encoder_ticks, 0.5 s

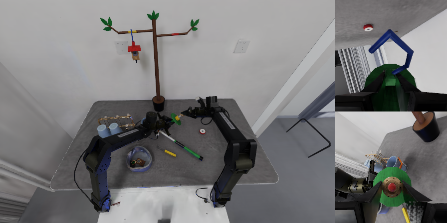R joints 2 96 85 -32 -56 12, 425 -149 266, 36 84 -42, 43 -54 -72, 32. L joints -36 108 76 11 21 -156, 414 -83 205, 47 -81 -36, 88 41 24, 16. Camera -125 -22 880, 68 -3 -73, -4 -100 1
2071,3143,3013,1687,1414,2181,32,1633,3277,2914,2172,2292,276,16

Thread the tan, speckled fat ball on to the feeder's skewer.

2093,3132,2971,1749,1438,2211,0,1633,3277,2914,2172,2292,276,0
